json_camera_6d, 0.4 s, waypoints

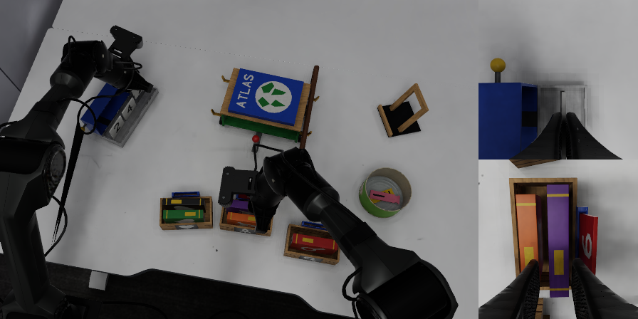R 34 89 876, -19 34 92, 14 -92 37, 22. L -243 -181 1012, 17 4 98, 89 42 -17, 2. Camera 944, 0 -38 -92
{"right": {"position": [0.034, 0.089, 0.876], "rotation": [-0.972, -0.196, -0.129, 0.137, -0.920, 0.368], "gripper": 0.022}, "left": {"position": [-0.243, -0.181, 1.012], "rotation": [0.417, -0.908, -0.038, 0.892, 0.417, -0.173], "gripper": 0.002}}

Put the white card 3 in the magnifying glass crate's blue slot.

{"right": {"position": [0.021, 0.073, 0.852], "rotation": [-0.886, -0.243, -0.396, 0.271, -0.963, -0.015], "gripper": 0.021}, "left": {"position": [-0.167, -0.138, 0.968], "rotation": [0.219, -0.975, 0.042, 0.912, 0.189, -0.365], "gripper": 0.000}}
